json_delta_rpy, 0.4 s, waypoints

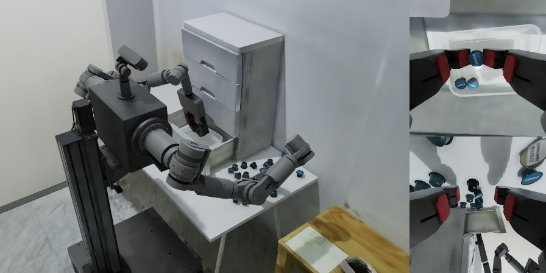R 508 -222 43, 1 66 -75, -100 3 1, 106. L 530 261 61, 24 2 -97, -3 -100 -2, 3. Camera -550 -1267 1316, 49 67 -56, 81 -59 0

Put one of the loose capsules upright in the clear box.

{"right": {"position": {"x": 1.0, "y": 5.4, "z": -12.6}, "rotation": {"roll": -0.1, "pitch": 0.1, "yaw": 0.3}}, "left": {"position": {"x": 2.1, "y": -0.7, "z": -8.9}, "rotation": {"roll": -0.2, "pitch": 0.0, "yaw": 0.2}, "grip": 0.08}}
